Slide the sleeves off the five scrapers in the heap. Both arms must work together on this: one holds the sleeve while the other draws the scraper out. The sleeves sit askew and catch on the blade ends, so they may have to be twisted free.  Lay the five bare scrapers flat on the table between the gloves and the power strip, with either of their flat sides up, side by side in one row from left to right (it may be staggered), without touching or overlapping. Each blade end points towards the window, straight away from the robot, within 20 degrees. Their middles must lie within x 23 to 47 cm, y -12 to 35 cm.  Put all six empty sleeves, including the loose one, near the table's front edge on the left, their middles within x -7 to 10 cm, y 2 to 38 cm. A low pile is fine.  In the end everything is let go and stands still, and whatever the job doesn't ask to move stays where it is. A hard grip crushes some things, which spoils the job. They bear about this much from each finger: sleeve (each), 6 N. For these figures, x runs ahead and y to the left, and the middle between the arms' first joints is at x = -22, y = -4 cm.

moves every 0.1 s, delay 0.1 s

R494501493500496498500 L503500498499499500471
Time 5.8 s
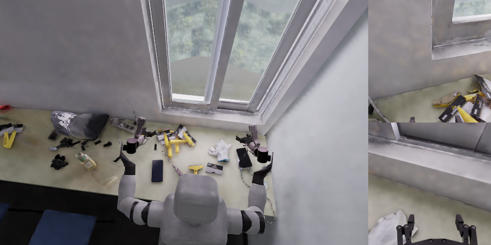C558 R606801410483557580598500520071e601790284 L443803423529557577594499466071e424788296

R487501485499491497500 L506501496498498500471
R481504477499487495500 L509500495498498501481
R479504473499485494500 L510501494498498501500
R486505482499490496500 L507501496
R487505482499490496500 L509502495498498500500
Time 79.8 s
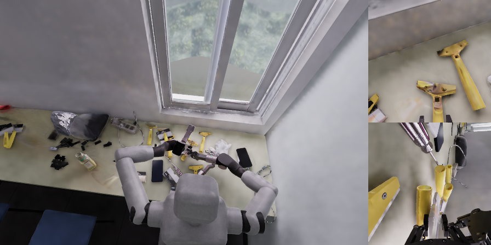C558 R510826384412533535470406514022e614769307 L512822402524584549589501455039e428736341

R497502489 L505514504e507512501
R498502490 L505516505e508514501
R497502488 L507518502
R499502492 L505510502
R500502496 L504508502
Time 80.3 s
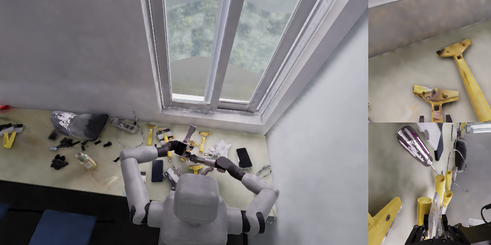C558 R507826379412533534470406514022e615770305 L514829405524584549589501455039e432741342

R501502499 L503508502
R501502499 L503509501
R501502499 L503508501
R501501499 L503508501
L503508501
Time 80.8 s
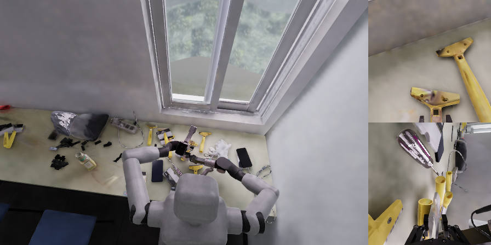C558 R507826379412534534470406515022e615770304 L516833406524584549589501455039e435743343

L503507501
L502505500499500500461
L501502500500500500461
L501501499500500500474
L501501499500501500480
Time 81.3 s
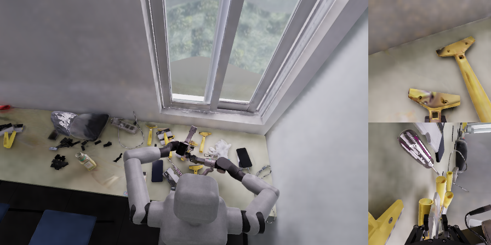C558 R508826378412534534469406515022e616770304 L516835407524584549590500456021e436744343

L501501499500501500480
L500501499499500500480
hold
hold
hold
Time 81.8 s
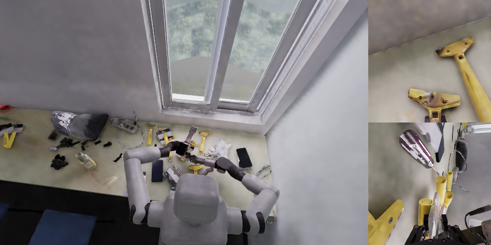C558 R508826378412534534469406515022e616770304 L516835406524584549590500455021e436744343

hold
R503500499 L502492503
R506500498 L504484506
R505489498 L507473513
R502478499 L508467518
R500477501 L512472526
R500482502 L515479533
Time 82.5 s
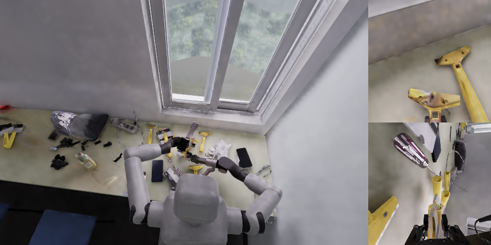C558 R509823377413534534469406516022e618768303 L518828409524585547589500455021e437740344

R500490501 L517486535
R500493501 L517490536e530505505
R500497501 L512493525e520506502
R500498501 L501497520501495499490
R500498501 L491498525501490500490
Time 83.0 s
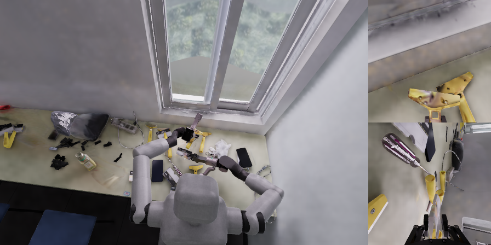C558 R509818377412534534470406515022e620766303 L525822425523584548590500456021e450741347

R493496495500499500500 L478498523501485500490
R487494489500497500500 L471499516501483499490
R478492481500495500500 L466500513501482499490
R473492477501494500500 L464500513501481500490
R481493484501496501500 L479499508500489500490
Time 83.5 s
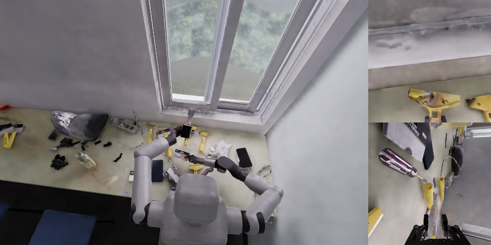C558 R504816373411535531468406514022e619767303 L512822434509584553598501482021e451743346

R482495484500496501500 L484500507500492499490e497508498
R476495479500494500500 L481500508501490499490e498509497
R471494475501493501500 L477502508501488499490
R471495476501493501500 L484505506500491500490
R470497476500493500500 L489508505500494500490
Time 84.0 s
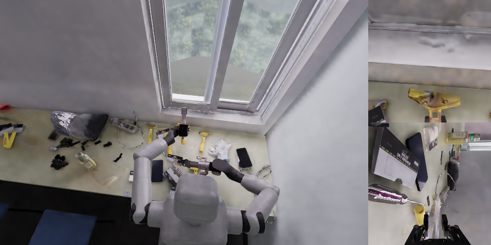C558 R492813363409533523468406510022e616769305 L502824437499584554600501500021e450746346

R468497475501493500500 L492509504501495499490
R480497485501496501500e490509501 L495505503501497499490
R480499485500496501500e488510501 L498506502
R474501482500495501500 L499509502
R468501477501493501500 L499512501500499500490
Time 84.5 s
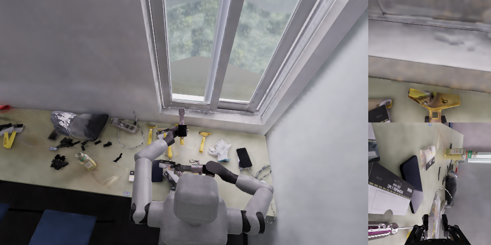C558 R480813354407533515468406507022e610772307 L499828438497584554600500505021e451748345

R481502486500496500500 L499507501
R481503486500496500500 L500507502
R474504482501495500500 L500509502
R468503477501493500500 L500513501
R480502486500496500500 L500507501
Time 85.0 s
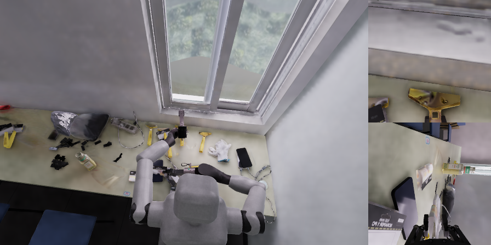C558 R469814347406532508468405504022e603775310 L499833438497584554600500506021e454750345

R481502487500496500500 L500502501501499500516
R475503483500495500500 L500499501501499500516
R468503476501493501500 L500499501500500500513
R480502485501495500500
R480502485500496500500 L500497501
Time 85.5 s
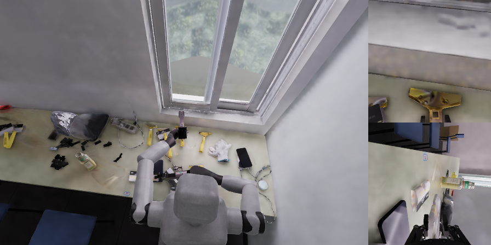C558 R456815338405532500468405500022e593778313 L499835438496584554600500507035e455751344

R475503483500495500500 L500495501
R469502478500493501500 L499494501
R470504478501494501500 L499492500
R469504478501494500500 L500491500
R479503484500495500500 L500493501
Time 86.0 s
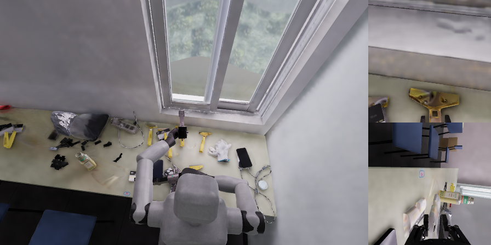C558 R443816329406532491469405497022e581780315 L499833438496584554600500506035e453751344

R484507489500497500500 L499493500
R485513492501498500500 L499491498e494501499
R486516491 L499487499e493500499
R489518493500498500500 L500488498
R492520495 L500487498
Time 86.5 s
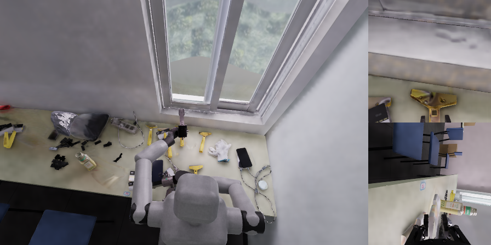C558 R435821324406531487469405495022e572781315 L499828438496584554600500507035e451750345

R494520497 L500485498
R499515498501500492522 L500483498
R502508499503500484522 L499482497
R501497500504499483515 L498481495501499500500
R501496501504499483500 L496482493
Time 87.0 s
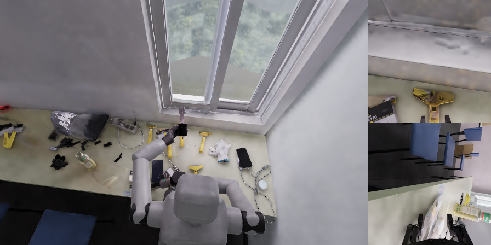C558 R435831323411544487457410494040e568781315 L499821436496584554600500507035e448747345

R502498500504499483500e487492507 L495484490500499500507
R503498500504499483500e484492506 L492485488500498500507
R507496501502500491500 L491489486501498500505
R512495503 L490492485
R519499505 L490496483500498500500
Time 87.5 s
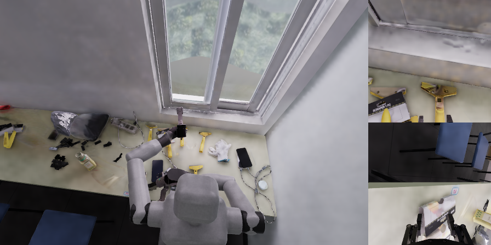C558 R438830324427568489433426490043e565777319 L496814430494583555600501510041e439745343

R519498505 L489498482500497500500
R516487504501503503500 L489499482
R514477504502507505500 L488499482500498499500
R518474505502509507500 L489499483500497500500
R522474507502510509500 L490500484500498500500
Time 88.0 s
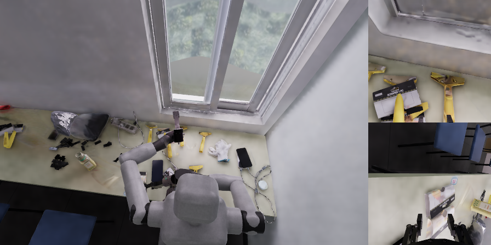C558 R447824326423564496436423493043e576778318 L490812421492583555599501514041e430745340

R519482507502508507500 L494500488
R522490509501508506500 L492500490500498500500
R527494514502509507500 L493499489e491493497
R532497516502510507500 L492500488500498500500e490491497
R533497515502510507500 L492498490
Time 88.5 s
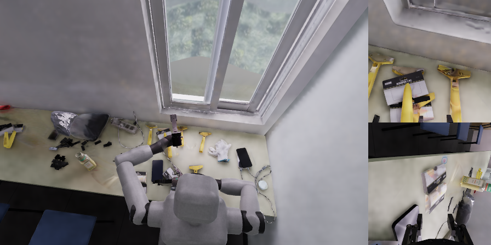C558 R459817332416553512446416500043e593780311 L486812415490583555598500517041e425745338

R533498516502510507500 L492498489501499500500
R533499517502510507500 L492499489
R520500510501506504500 L494501493
R521500509501506504500 L494501493500499501500e496493500
R526496514502508507500 L494500491500498501500e495491499
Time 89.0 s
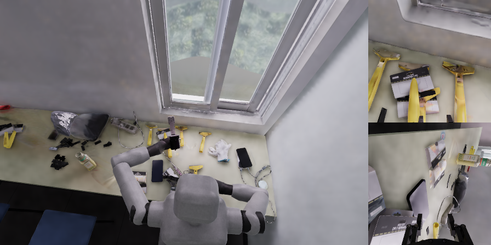C558 R472816338414545525455411505043e606779302 L484811411490582556598500518041e421743336

R534500517502510507500 L493498491
R521500510501506504500 L495499494
R521501509501506504500 L495500494500499500500
R526496514502508507500 L494499493
R533500517502510506500 L493500492500498500500e495492498
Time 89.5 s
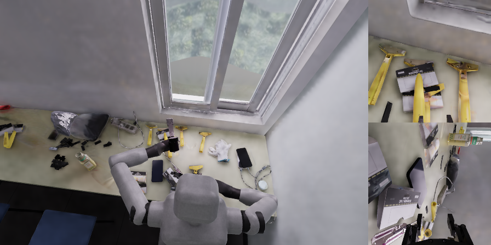C558 R486814345414532540468406507043e616777293 L481811407488582556598500521041e419741335

R520500510501506504500 L495501494e498491500
R520500509501506504500 L496498496
R527498514502508506500 L496498494
R533501517501510507500 L495499493500499500500
R520502510500506504500 L496500495
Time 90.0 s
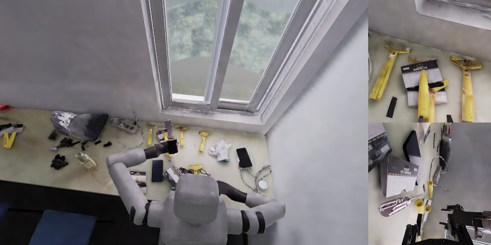C558 R499812352418522553479402508043e623774286 L479811403487582556597500522041e417739334

R517502508501505503500 L496500496
R519499510502505504500 L496500495e498492500
R521502510501506503500 L495500495500499501500e498491500
R516501508501505503500 L496499497
R509500504500503502500 L498500498
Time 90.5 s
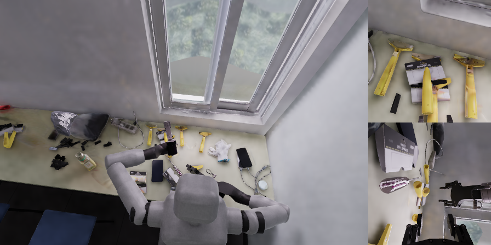C558 R509812357422515561487401508043e625772282 L477811401487582555597500523041e415737334

R508501504500502501500 L497500498
R508499505501502502500 L497499497
R508500505 L497499497
R507501504500502501500 L498500498e500492501
R507500504500503502500e500502494 L497500498501499500500e500491501
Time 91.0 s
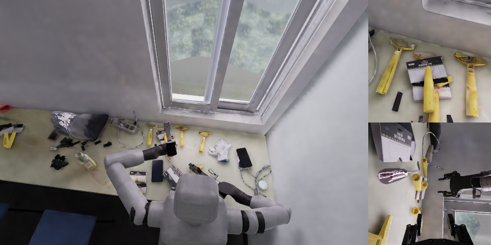C558 R513812359424512564490401507043e626771280 L477811400486582555597500524041e415736333

R507500503501502502500 L498498499
R506501503501502501500 L499499498
R504501502
hold
hold
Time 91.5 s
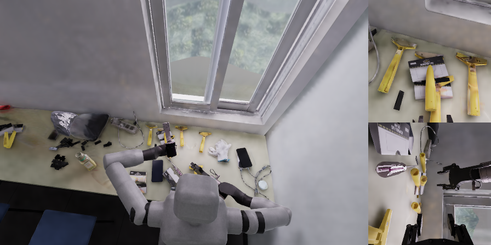C558 R516812360426510567492401507043e626772278 L476811399486582556597500524041e414734333

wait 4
L499507505
L497514509
L494522511
L493526513
L493526513499501501500
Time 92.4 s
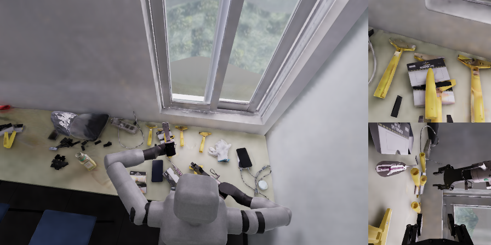C558 R516812360426510567492401507043e626772278 L474816404486581557597499524041e415736334

L494524512
L495520510
L497518508
L498516508
L498516508
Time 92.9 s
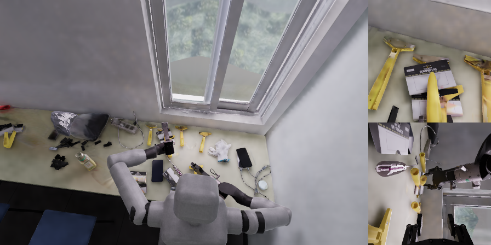C558 R516812360426510567492401507043e626772278 L472826410486581556597500524042e418740335

L498510504499500500460
L499505500499500500460e500507498
L501502499499500500471e499506498
L499502498499500500473
L499502498500500500473
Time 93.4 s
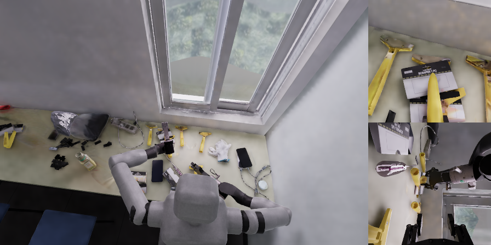C558 R516812360426510567492401507043e626772278 L472829412487582556597500523028e419742335

L500502499500500500473
L502501494
L503500490
L504498485
L504497482
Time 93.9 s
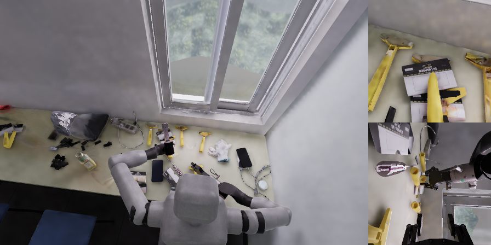C558 R516812360426510567492401507043e626772278 L472829409487582556597500523028e419742335

L502498489
L502498491
L502497490
L503497489
L501498493
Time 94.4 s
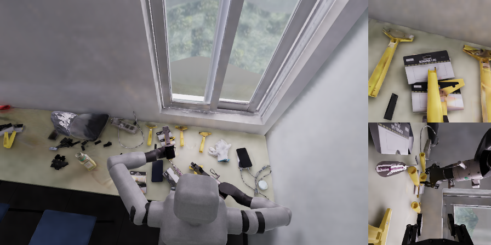C558 R516812360426510567492401507043e626772278 L474828402487582556597500523028e417742334

L501498494
L501498494
L501498493
L501498494
L501498495
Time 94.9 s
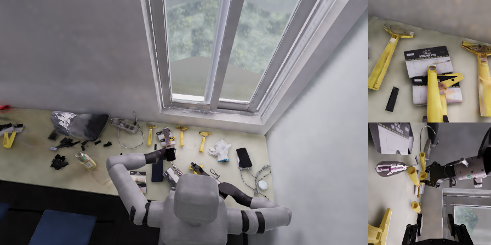C558 R516812360426510567492401507043e626772278 L475827399487582556597500523028e416742333

L500498498
Le501495502
Le501495502
hold
L502499501
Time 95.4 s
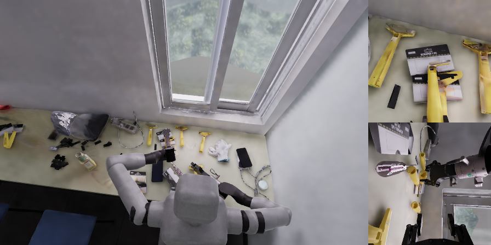C558 R516812360426510567492401507043e626772278 L474827398486582556597501523028e416741333

L502499501
hold
hold
hold
L501493499
L501487499
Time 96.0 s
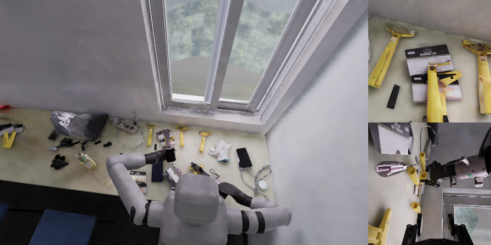C558 R516812360426510567492401507043e626772278 L475827398487582556597500523028e416740333

L499480499
L499476498
L499474492499505500490
L500475487499510499490
L498482484499513499490
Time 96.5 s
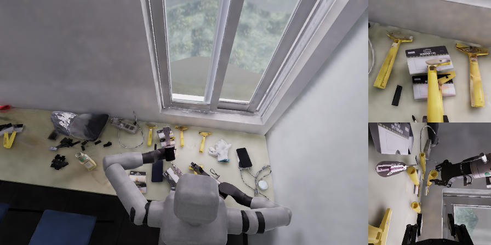C558 R516812360426510567492401507043e626772278 L476817395490582556598500518028e412736331

L498489482499515499490
L496493480499515499490
L496494480498515499490
L497494481498515500490
L497493481499515500490
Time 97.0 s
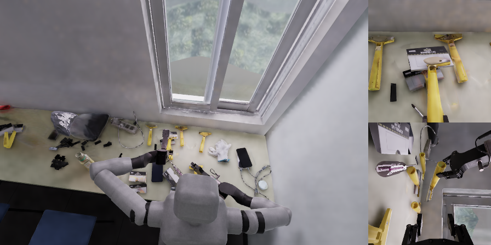C558 R516812360426510567492401507043e626772278 L476811385508584554599498489028e401731320

L497494480499515499490
L496494481498515499490
L496494481498515499490
L496494481499514499490
L496494480498514500490
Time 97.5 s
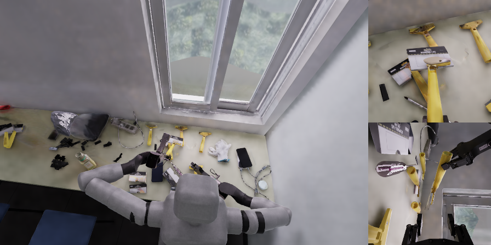C558 R516812360426510567492401507043e626772278 L476808375525585547592496460028e393729308

L497494481498514500490
L497496490500508499490
L497497491499507499490
L498497488499509500490
L498497490499508500490
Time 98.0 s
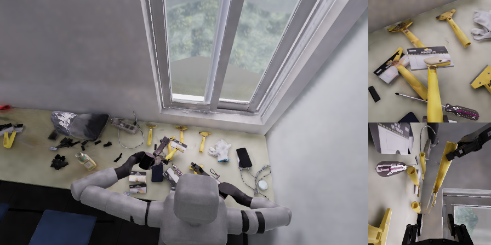C558 R516812360426510567492401507043e626772278 L475806367535585539581494442028e389728299

L498498493499505500490
L498498495500504500490
L498498494500504499490
L498498493499505499490
L498498493499505500490
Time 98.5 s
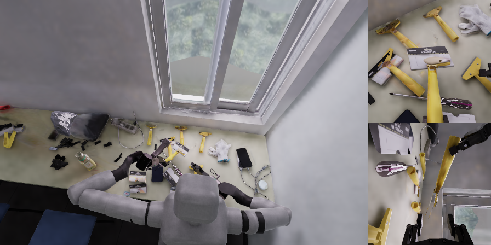C558 R516812360426510567492401507043e626772278 L475805363540585534574492433028e388728295

L498498494499505500490
L499498497
L498499501
L498499502
hold
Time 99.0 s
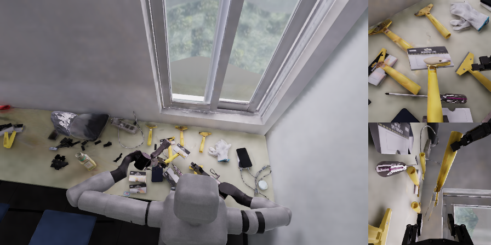C558 R516812360426510567492401507043e626772279 L475804361542586531570492429028e388728293

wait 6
R496501506495500506500
R493501513491501511500
R491500517491502513500
R490500518491502514500
R490501518490502514500
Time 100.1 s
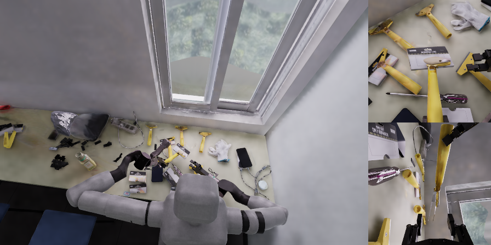C558 R514813365426507567508402519043e623775280 L475804361541586531570492429028e388728293

R490501518490502514500
R490500518491502513500
R489500518492502511500
R492499511496501506500
R491499508
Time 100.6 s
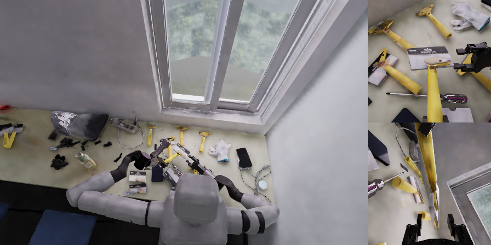C558 R509814373427501569530410533043e615781283 L475804361541586531570492429028e388728293

R490499509
R490498509
R494498506
R495499505
R494499506
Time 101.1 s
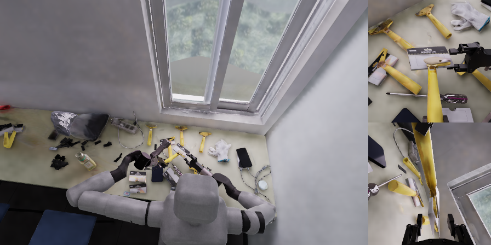C558 R506814376427501569530411533043e612783286 L475804361541586531570492429028e388728293

R493499506
R493499506
R493499506
R495498504
R497498502500500501480
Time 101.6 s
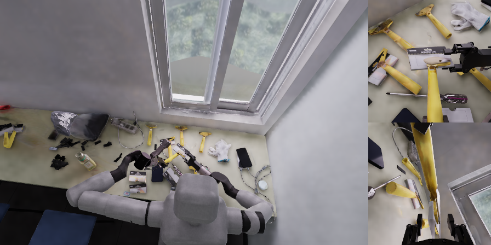C558 R504814379427501569530411533043e610784287 L475804362541586531570492429028e388728293

R498499501500500501480
R498499501500500501487
hold
hold
hold
